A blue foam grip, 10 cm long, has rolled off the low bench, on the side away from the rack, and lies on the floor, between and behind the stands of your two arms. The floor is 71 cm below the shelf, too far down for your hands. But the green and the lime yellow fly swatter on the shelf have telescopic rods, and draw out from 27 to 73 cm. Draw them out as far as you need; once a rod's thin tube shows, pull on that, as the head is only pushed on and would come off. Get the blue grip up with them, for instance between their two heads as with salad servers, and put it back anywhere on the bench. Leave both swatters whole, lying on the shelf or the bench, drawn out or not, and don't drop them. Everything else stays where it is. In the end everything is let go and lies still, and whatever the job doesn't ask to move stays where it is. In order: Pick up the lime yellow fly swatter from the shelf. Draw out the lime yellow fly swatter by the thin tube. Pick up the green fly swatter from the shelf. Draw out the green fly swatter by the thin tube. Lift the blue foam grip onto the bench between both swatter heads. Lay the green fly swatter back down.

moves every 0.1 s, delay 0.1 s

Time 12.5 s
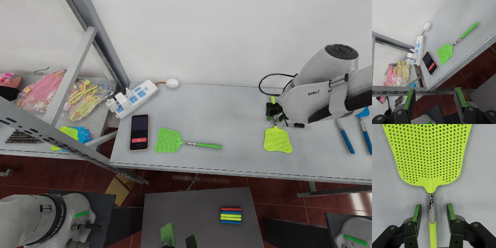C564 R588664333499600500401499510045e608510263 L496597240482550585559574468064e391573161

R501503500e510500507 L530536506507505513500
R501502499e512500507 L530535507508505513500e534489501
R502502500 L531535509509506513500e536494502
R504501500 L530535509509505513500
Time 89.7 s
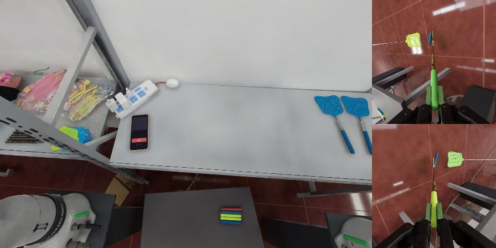C564 R575736112437577512424436510012e591581154 L383729145564576492426565518012e330574195

R503504497497502499490 L492494490495497503490
R504505498497502499490 L493494491495497503490
R504505500497502499490 L493494491495497503490
R504505500497502499490 L493494492495497503490
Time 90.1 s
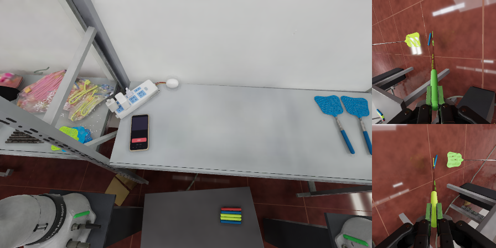C564 R575736111437577512424436510012e591582155 L383729145564576491426565517012e330574195

R504505500497502499490 L493494492495497503490
R504505500497502499490 L493494492495497503490
R504505500497502499490 L493494492495497503490
R504505501 L493494492495497503490
R503504501 L494494493496498502490
R502502501 L495495495497499502490
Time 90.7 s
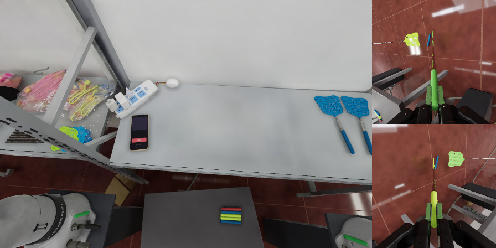C564 R576737111438578511424437513012e590582155 L382728143563577490424564514012e330574195

L496495498
L497496500
L498496501
L499496501
